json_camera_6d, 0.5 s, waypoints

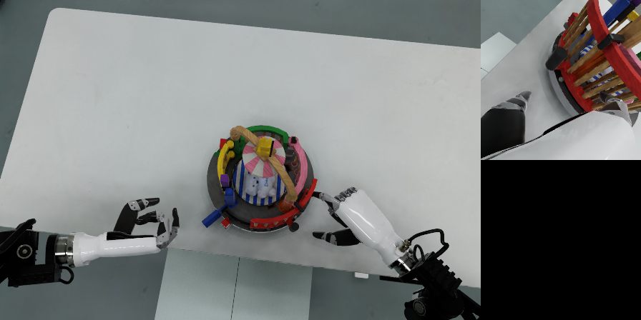R 150 116 744, -84 8 53, -23 -95 -22, 80, tips -26 116 207, -28 206 207, -39 127 163, -60 130 156, -82 134 150. L -144 88 686, 40 -61 69, 86 51 -5, 30, tips 28 114 189, 30 180 200, 37 127 148, 58 132 142, 80 136 135. Camera 773, -1 -29 -96
{"right": {"position": [0.150, 0.116, 0.744], "rotation": [-0.486, 0.307, -0.818, -0.232, -0.948, -0.218], "gripper": 0.080, "thumb": [-0.026, 0.116, 0.207], "index": [-0.028, 0.206, 0.207], "middle": [-0.039, 0.127, 0.163], "ring": [-0.060, 0.130, 0.156], "little": [-0.082, 0.134, 0.150]}, "left": {"position": [-0.144, 0.088, 0.686], "rotation": [0.322, -0.610, -0.724, 0.860, 0.509, -0.046], "gripper": 0.030, "thumb": [0.028, 0.114, 0.189], "index": [0.030, 0.180, 0.200], "middle": [0.037, 0.127, 0.148], "ring": [0.058, 0.132, 0.142], "little": [0.080, 0.136, 0.135]}}

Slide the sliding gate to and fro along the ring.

{"right": {"position": [0.138, 0.128, 0.742], "rotation": [-0.488, 0.313, -0.815, -0.188, -0.949, -0.251], "gripper": 0.084, "thumb": [-0.026, 0.116, 0.207], "index": [-0.028, 0.205, 0.207], "middle": [-0.039, 0.127, 0.163], "ring": [-0.060, 0.130, 0.156], "little": [-0.082, 0.134, 0.150]}, "left": {"position": [-0.143, 0.088, 0.686], "rotation": [0.323, -0.611, -0.723, 0.859, 0.509, -0.046], "gripper": 0.035, "thumb": [0.028, 0.114, 0.189], "index": [0.030, 0.179, 0.200], "middle": [0.037, 0.127, 0.148], "ring": [0.058, 0.132, 0.142], "little": [0.080, 0.136, 0.135]}}
